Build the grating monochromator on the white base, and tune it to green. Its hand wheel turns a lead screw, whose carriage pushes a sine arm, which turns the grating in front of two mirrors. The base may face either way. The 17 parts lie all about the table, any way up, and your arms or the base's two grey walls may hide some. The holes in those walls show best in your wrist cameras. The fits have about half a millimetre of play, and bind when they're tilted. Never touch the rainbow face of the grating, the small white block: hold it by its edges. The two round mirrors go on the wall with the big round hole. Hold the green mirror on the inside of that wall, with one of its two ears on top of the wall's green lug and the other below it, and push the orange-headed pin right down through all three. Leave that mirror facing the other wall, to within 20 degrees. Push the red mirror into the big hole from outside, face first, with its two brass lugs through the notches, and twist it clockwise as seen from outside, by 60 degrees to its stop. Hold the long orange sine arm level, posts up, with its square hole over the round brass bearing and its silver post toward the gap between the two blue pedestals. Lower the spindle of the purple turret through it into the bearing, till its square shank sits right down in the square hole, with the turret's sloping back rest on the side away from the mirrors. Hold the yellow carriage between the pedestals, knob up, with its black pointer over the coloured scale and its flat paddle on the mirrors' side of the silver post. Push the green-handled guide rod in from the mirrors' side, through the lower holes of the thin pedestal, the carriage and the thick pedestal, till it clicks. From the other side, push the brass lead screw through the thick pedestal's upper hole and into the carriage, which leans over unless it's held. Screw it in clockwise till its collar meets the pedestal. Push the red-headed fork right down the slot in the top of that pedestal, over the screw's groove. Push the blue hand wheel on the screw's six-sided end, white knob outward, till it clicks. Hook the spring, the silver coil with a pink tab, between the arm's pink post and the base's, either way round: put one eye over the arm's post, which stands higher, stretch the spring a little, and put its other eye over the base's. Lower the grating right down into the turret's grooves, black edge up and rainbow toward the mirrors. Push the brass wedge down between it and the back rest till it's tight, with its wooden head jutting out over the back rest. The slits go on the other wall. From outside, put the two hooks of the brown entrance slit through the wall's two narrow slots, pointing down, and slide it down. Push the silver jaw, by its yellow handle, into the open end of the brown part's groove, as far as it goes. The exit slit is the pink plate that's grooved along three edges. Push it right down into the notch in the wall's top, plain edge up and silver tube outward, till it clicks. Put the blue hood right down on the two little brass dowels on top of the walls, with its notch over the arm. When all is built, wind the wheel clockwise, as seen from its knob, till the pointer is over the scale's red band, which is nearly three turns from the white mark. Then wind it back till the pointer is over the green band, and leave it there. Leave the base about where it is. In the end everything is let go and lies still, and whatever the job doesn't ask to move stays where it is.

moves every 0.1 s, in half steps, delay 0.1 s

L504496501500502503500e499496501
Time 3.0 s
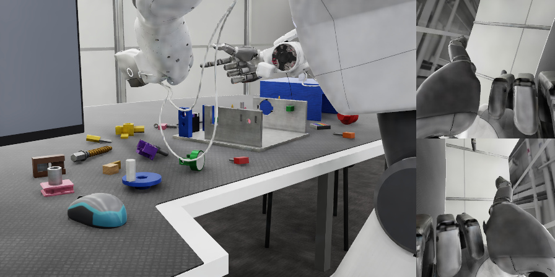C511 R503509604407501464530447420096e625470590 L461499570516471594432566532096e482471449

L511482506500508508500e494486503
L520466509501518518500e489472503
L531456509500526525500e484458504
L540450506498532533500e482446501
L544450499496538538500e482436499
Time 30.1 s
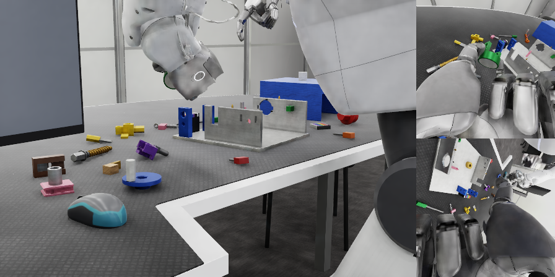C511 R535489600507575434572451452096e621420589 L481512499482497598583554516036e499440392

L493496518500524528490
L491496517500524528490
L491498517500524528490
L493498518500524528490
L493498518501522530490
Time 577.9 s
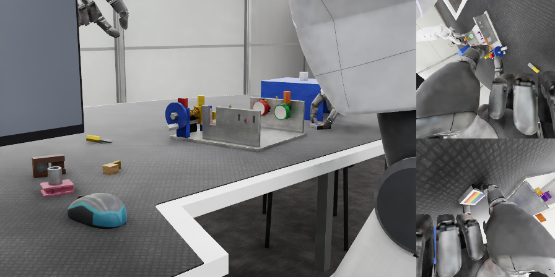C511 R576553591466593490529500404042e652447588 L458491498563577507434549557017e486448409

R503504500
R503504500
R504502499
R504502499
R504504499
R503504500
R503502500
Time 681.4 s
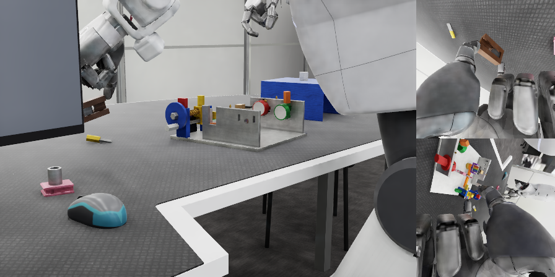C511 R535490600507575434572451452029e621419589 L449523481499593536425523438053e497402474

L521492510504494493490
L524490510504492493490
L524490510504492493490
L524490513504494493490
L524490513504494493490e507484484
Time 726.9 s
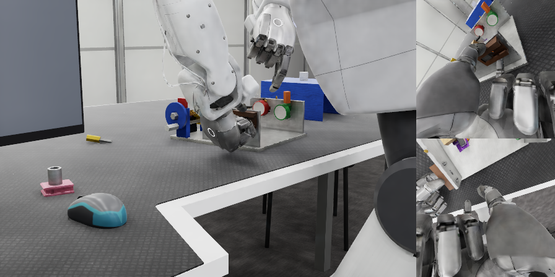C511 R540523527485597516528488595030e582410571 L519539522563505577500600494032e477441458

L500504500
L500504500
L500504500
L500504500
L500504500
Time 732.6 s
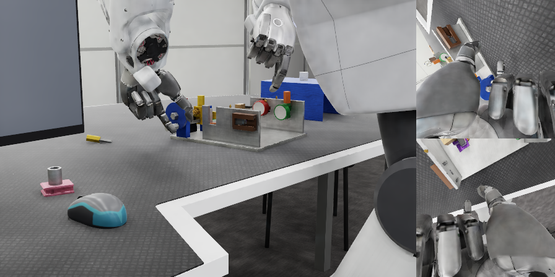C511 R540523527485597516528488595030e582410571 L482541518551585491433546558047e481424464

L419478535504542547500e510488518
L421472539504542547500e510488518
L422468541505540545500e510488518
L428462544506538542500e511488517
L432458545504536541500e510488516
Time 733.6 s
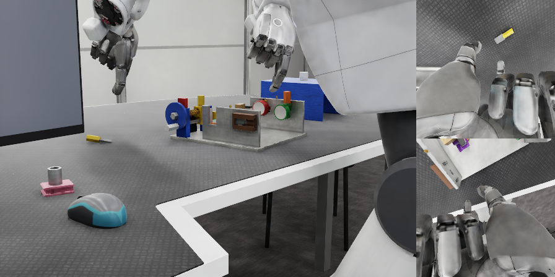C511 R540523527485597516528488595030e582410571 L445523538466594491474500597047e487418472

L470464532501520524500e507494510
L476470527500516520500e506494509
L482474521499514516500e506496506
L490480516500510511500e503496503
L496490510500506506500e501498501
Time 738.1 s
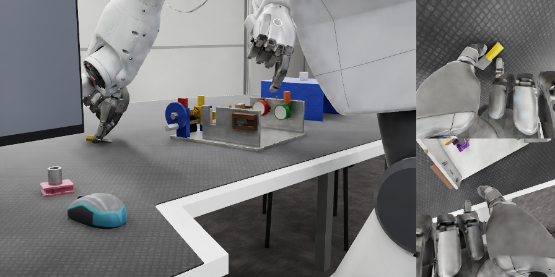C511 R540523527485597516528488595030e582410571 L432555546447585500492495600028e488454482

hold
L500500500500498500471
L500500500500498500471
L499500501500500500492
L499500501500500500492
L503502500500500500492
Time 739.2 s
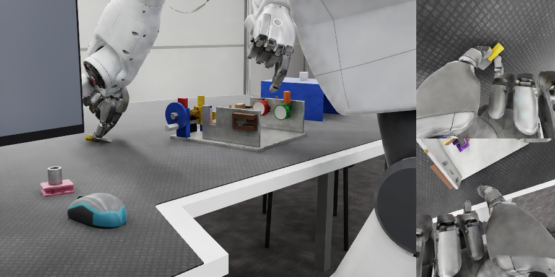C511 R540523527485597516528488595030e583410571 L432555546447585500492495599010e488454482

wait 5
R500490506497502500500 L501490499
R501478510493506501500 L501480499
R503474511490508501500 L497472500
R503482508494506500500 L497480500
R503486508494506500500 L504482501500502500492
R501484510492508500500 L514480500500506500492
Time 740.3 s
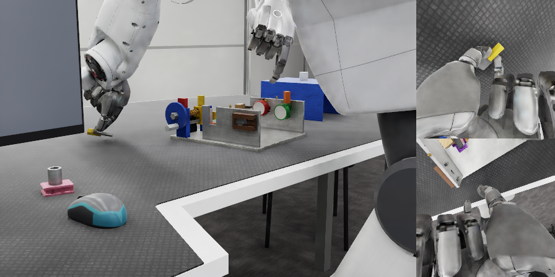C511 R541518528485598512532494594030e587408573 L433551546448585500492495600010e487449481

R501482510490510501500 L516476501501508501492
R501482510490510501500e518488501 L517478503501508501492
R501484510490508501500e514486497 L517478503500508500492
R501484510493508501500 L518478501500508500492
R500486508493508501500 L518480501501508501492
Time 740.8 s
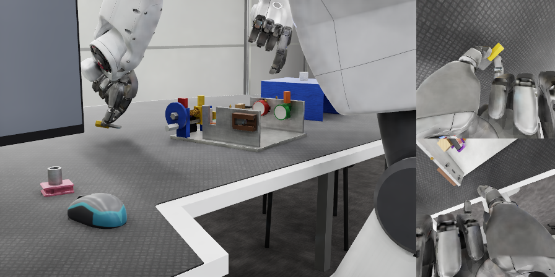C511 R541513531484599504540502592030e593407575 L438546546448585504499495600010e486442481

R500490508493508501500 L518482501501508501492
R501492507492508500500 L521484501500510500492
R501490507492508500500 L520482503500510500492
R500490508493508501500e507490496 L520482503500508500492
R500490508493506501500e506488494 L523482503501508501492
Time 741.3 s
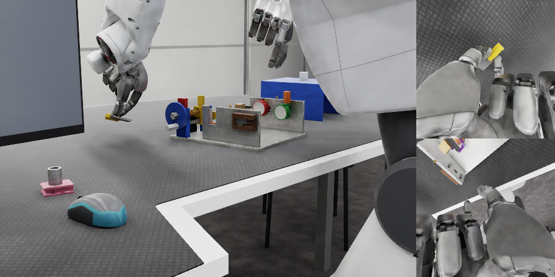C511 R541510533484599499547509588030e597407577 L444542547448585508507495600010e486435480

R501492507493506501500 L523482503501510501492
R501494504494506500500 L514488503500506500492
R499494504494506500500 L513488501501506499492
R500494506494506500500 L518486501500508500492
R501494507493508501500e506496500 L520482503501508501492
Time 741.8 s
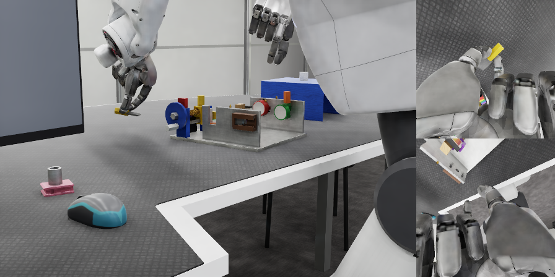C511 R541508534483598494552514584030e599406577 L449538547449585512515494599010e487430480

R501494507493508501500e506496500 L523482503501510501492
R499494507493508501500 L523482503500510500492
R500494506492508500500 L521482504500508500492
R500494506492508500500 L521484504500508500492
R500496506494504500500 L514488503500506500492
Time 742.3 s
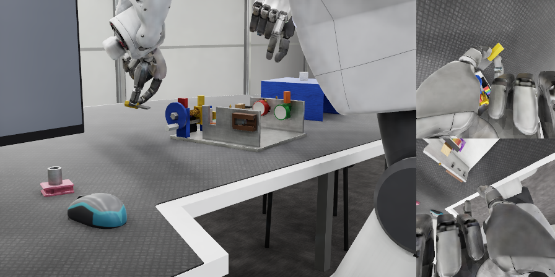C511 R541506535481598488558520579030e602406578 L455534548451585516523494597010e488425479

R500496506496504501500 L516488501501508501492
R500496506494508500500 L521486501501510501492
R500496506492508500500 L520482503501508499492
R500496506493508501500 L520482503501508499492
R500496506494508500500 L523484503500510500492
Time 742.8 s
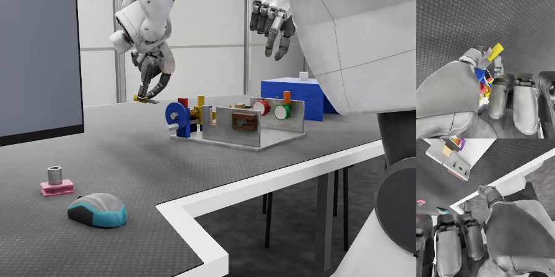C511 R540505537480597484562525574030e604407580 L461531548452585520530494595010e489422479

R500496506493508501500 L523484503500510500492
R500496506493508501500 L523482503501508501492
R499496504494506500500 L516486501501506501492
R499498504494506500500 L514488503500506500492
R500498506494506500500 L520486503500508500492
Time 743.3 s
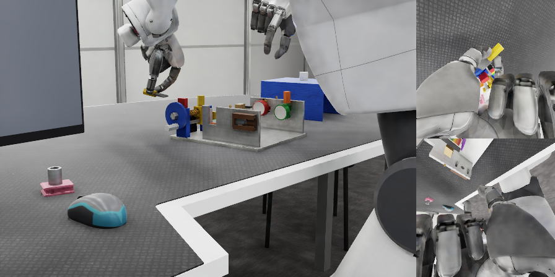C511 R540504538478596480566530569030e607408582 L466528549454585524537494593010e490417478

R500496506494508500500 L523482503500510500492
R500496506492508500500e520516514 L523482503500510500492
R500498506492508500500e521518516 L524484504500510500492
R500498506493508501500 L524484504500508500492
R500496506493508501500 L523484503501508501492
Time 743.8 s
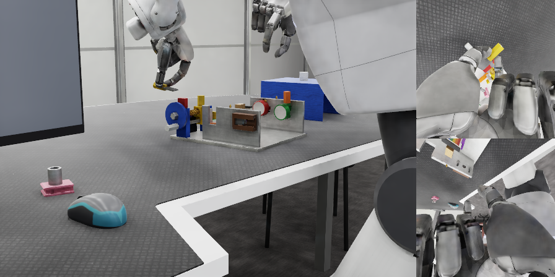C511 R540503539476594476571534562030e611411584 L472524549456586527544494590010e492414478

R499498504494506500500 L516488501501506501492
R499498504496506499500 L516488501501506499492
R499498504494506500500 L520484503501510499492
R500498506493508501500 L523482503500510500492
R500498506492508500500e520516511 L523484503500508500492
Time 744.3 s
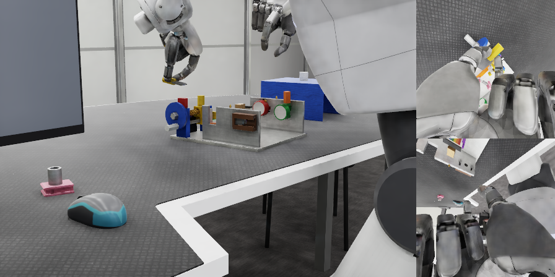C511 R539502541474593472574537555030e613413586 L477520550458586531550493586010e493411477

R500498506493508499500e520518511 L523484503500510500492
R500498506494508500500 L523484503500510500492
R499498504493508501500 L523482503501510501492
R500500503494506500500 L516488501501506501492
R500500503494506500500 L516488504500506500492
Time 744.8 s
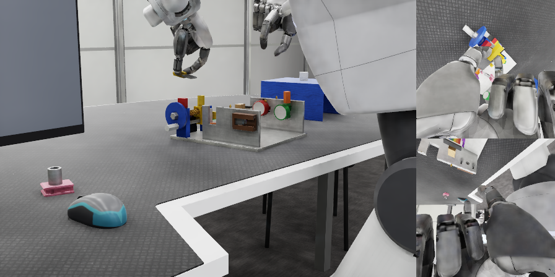C511 R539501542472591468578541548030e617416588 L483517550461585534557493582010e495407477

R499498504494508500500 L520486503500508500492
R499498507493510499500 L523482503500508500492
R499498507493510499500 L523482503500510500492
R500500506493508501500 L524484501501510499493
R499500504493508501500e518518507 L524484501500508500493
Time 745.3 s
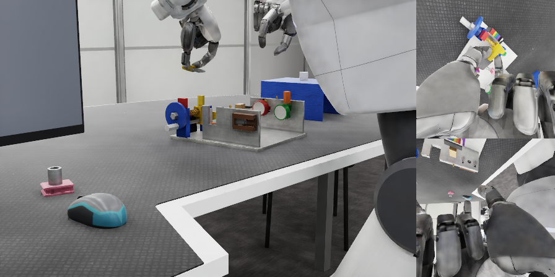C511 R538501543470589465581543539030e620417588 L489513551464586537563493577010e497404477

R499498504493508499500e518518507 L523484503501508501493
R500498503496506499500 L514490503
R500500506494508500500 L514490503500506500493
R497500508489512500500 L520486503500508500493e497496489
R497498508489514500500 L523482503500510500493e496494487
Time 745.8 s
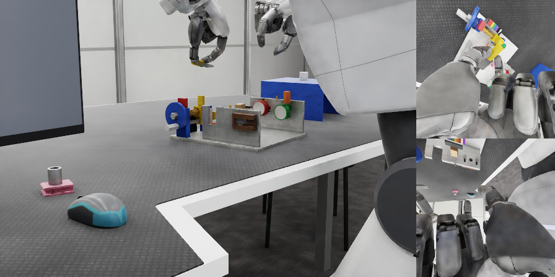C511 R538500544467587462584545530030e623420590 L494510552466585540568493573010e498402476

R497498508489514500500 L521482501500508500493
R500498506492510500500 L513488501
R499498510487516499500 L504496501
R494498514479526499500
R494498517477530497500e534532506
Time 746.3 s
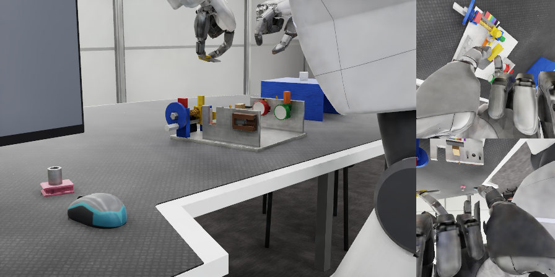C511 R536499547462582457587547512030e627424591 L497507552468586541572493570010e498401474

R494498517477530497500e534532506
R494500517476530496500
R493500516476530496500 Le492506491
R493498516476530496500 Le490506493
R493498516476528496500
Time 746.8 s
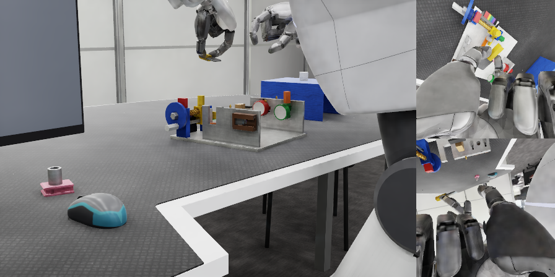C511 R534498551452573452588543477030e634430592 L498507552468585541572493570010e498401474

R493500516476528496500
R491502514476528493500
R493500513475528491500
R493500513476528493500e517522500
R491502514476526493500
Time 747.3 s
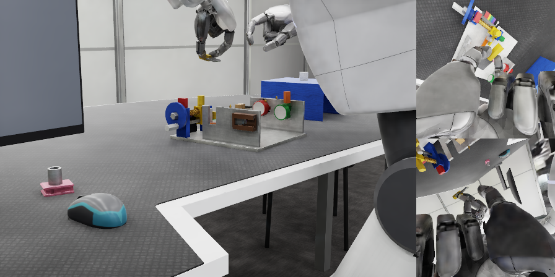C511 R531497556443565450579529447030e637434592 L498507552468585541572493570010e497401473

R490502513475526491500
R490500513473526490500
R490500513473524490500
R490502510473524490500
R490502510470524490500
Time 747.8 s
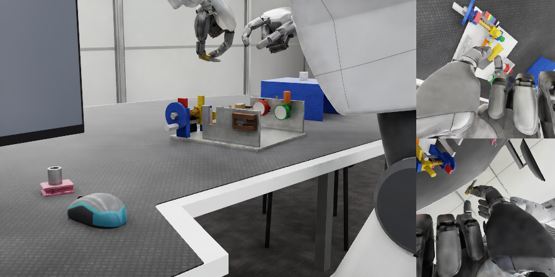C511 R527497561436558450565507424030e639437592 L497507552468585541572493570010e497401473

R489500511470522490500
R489500511472520489500
R487502510470520490500
R489502508469518489500
R489502508469516489500
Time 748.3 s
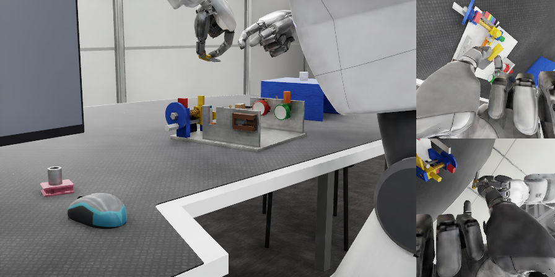C511 R523497565431550448548478415030e638440592 L497507552468585541572493570010e497401473

R486502508469516489500
R486504508468516487500
R486504506466514489500
R486504506468512490500
R484502507468512490500
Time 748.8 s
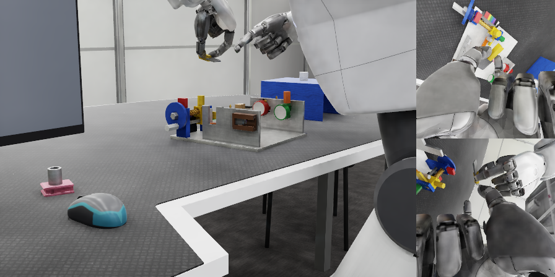C511 R519499569428541444532448421030e636442593 L497507552468585541572493570010e497401473

R483504506465510490500
R484504504465508490500
R483504503465508490500
R483506503465508490500
R482506501463506491500
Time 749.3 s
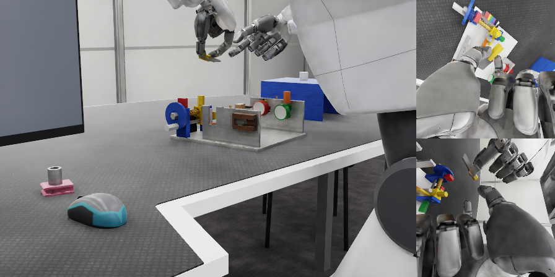C511 R515501572426529439519422440030e633444594 L497507552468585541572493570010e497401473

R480506500465504493500
R482508499465504493500
R480508497467504493500
R486506497479502496500
R490506496483500497500
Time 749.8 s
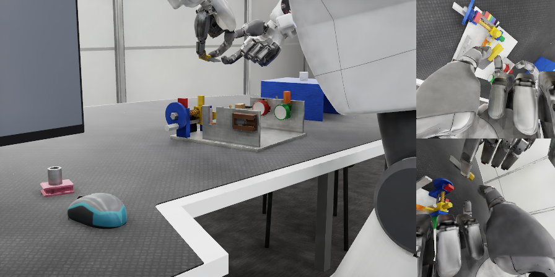C511 R510504572425514436511406466030e629447594 L497507552468585541572493570010e497401473

R487506496480500497500
R487506496483500497500
R489506494486500497500
R493504496490500499500
R494502494
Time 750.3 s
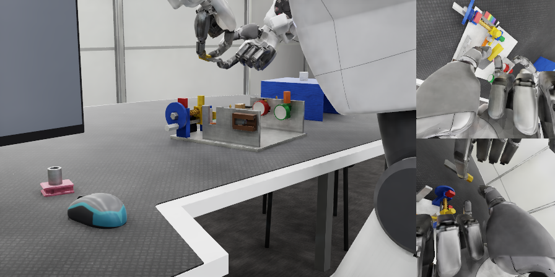C511 R507506571425506434509402481030e625449594 L497507552468585541572493570010e497401473

R493502493497500500500
R492502494
R493502496497502500500
R493500496
R494500494
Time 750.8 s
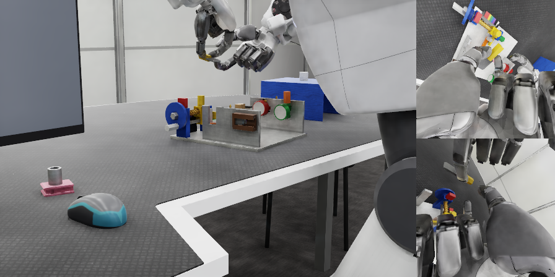C511 R505506570425505434509402483030e623450594 L497507552468585541572493570010e497401473

R496502496
R494502497499500499500
R493500496
R494500494
R494502494497500500500
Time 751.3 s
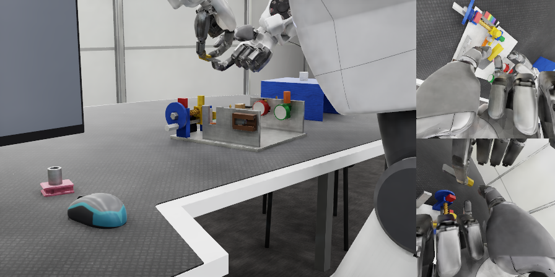C511 R504506569425505434508402484030e622450594 L497507552468585541572493570010e497401473

R493502496
R493500496
R496500496
hold
hold
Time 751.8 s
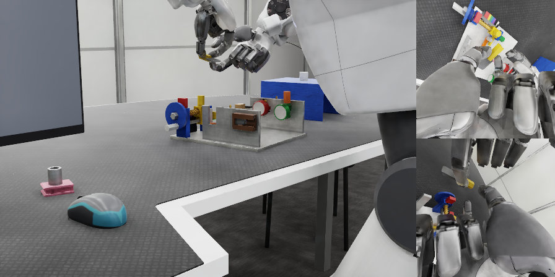C511 R502507568425504434508401485030e620451594 L497507552468585541572493570010e497401473

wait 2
R494502494
R489504489
R487502487501498501500
R489502489
R490502490
R492502491501500501500
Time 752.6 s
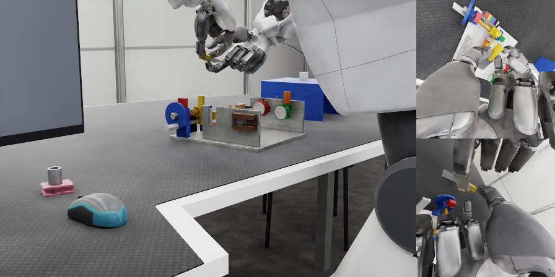C511 R500507565425504434509402484030e617451594 L497507552468585541572493570010e497401473

R492502491
R493502493
R492502494501500501500
R493502496
R496500496
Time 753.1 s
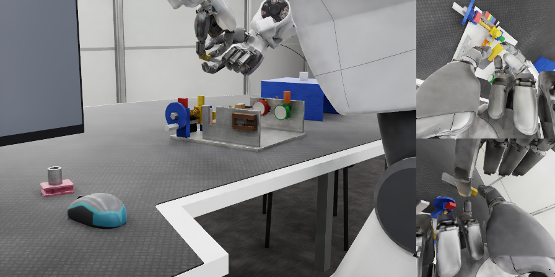C511 R498508563425504434510402484030e615452594 L497507552468585541572493570010e497401473

R496500496
R494500494
R494500494
R494500494
R494502497
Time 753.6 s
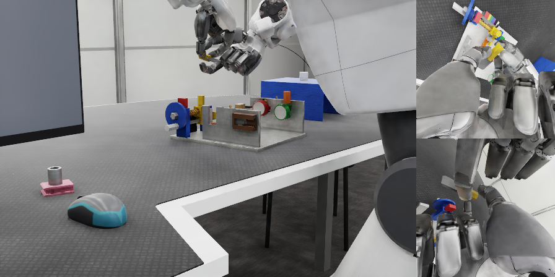C511 R496507562425504434510402483030e614452594 L497507552468585541572493570010e497401473

R496502499
R496500496
R494500494
R494500494
R496500496
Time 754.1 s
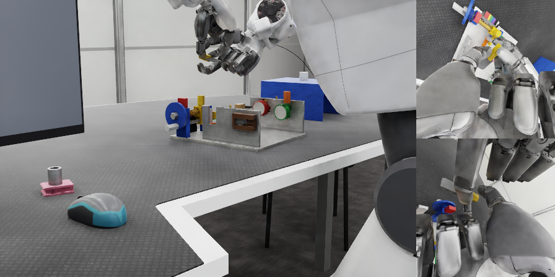C511 R495508560425504434510402483030e612453593 L497507552468585541572493570010e497401473

hold
hold
hold
hold
R500500500500500500469
R500500500500500500469
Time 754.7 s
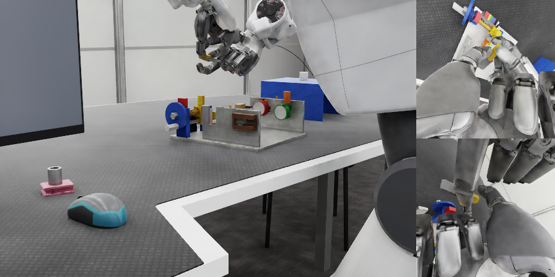C511 R495508560425504434510402483020e612453593 L498507552468585541572493570009e497401473

R500500500500500500492
R500500500500498500492
R500500500500498500492
hold
hold
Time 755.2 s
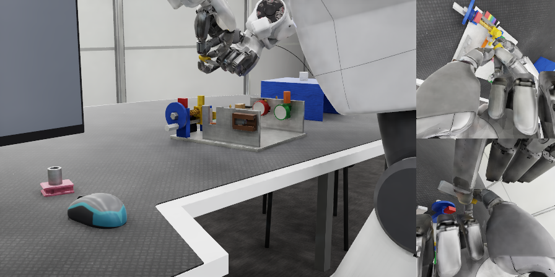C511 R495508560425504434510402483010e612453593 L497507552468585541572493570001e497401473

hold
hold
hold
L500500500500502500527
L500500500500502500527
L500500500500500500517
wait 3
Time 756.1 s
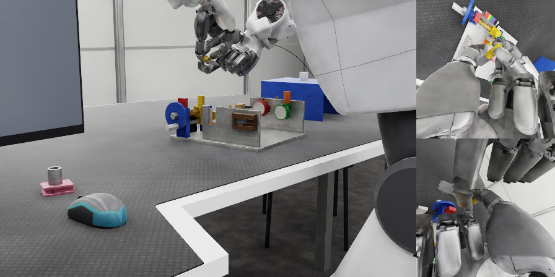C511 R495508560425504433510402483010e612453593 L497507552468585541572493569023e497401473

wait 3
L503490494
L507480490
L507476490
L506484494
L503484492500498497500
L501480484499494496500
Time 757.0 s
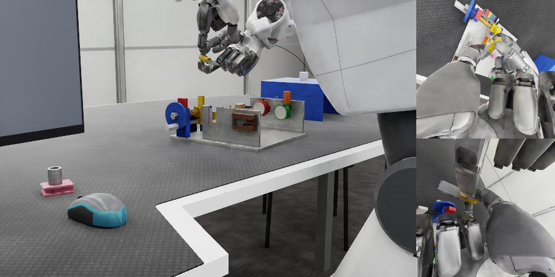C511 R495508560425504433510402483010e612453593 L499503550469586541572493569023e498398470

L500476483499492496500
L499478484499494496500
L490486482496488493500e487500470
L485494479493482487500e482506467
L485496482494482486500
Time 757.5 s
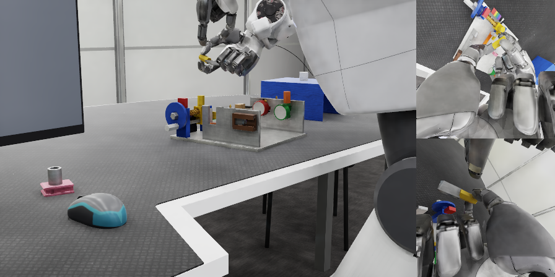C511 R495508560425504433510402483010e612453593 L498498545471589536565491576023e498396464

R506502494506494506492 L482496482493482487500
R510504490510488510492 L480496480493480487500
R510506490511486509492 L480496480493480487500
R511506489513486510492 L480498480493480487500e482512467
R513504487514484511492 L480498480494480486500e479516465
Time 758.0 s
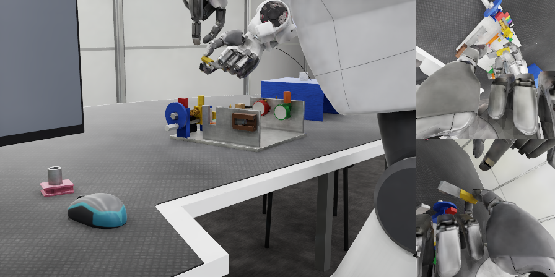C511 R496508558431504427518404478010e612453593 L494498540477594525549489587023e495397458

R513504487514484509493 L480496480494482486500
R511502489514484509493 L480496480493482487500
R511500486514482511493 L480496480493480487500
R511500486514482511493 L480498480493480487500
R513500487514484511493 L480498480496480487500e485516467
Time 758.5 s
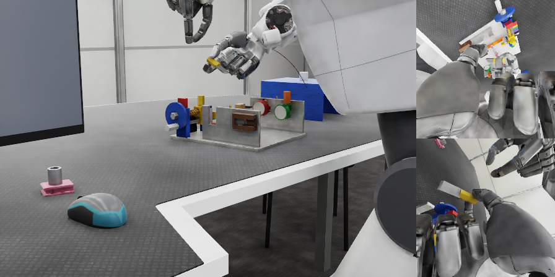C511 R499508554443509418531410469010e612451594 L489497534486598516531490595023e492399451

R513498487514484511493 L480496480494480486500e485518465
R513498487513482510493 L483496480494482486500
R510498487513482510493 L483496480493482487500
R511498486514484511493 L480498480493480487500
R513498487514484511493 L480498480493480487500
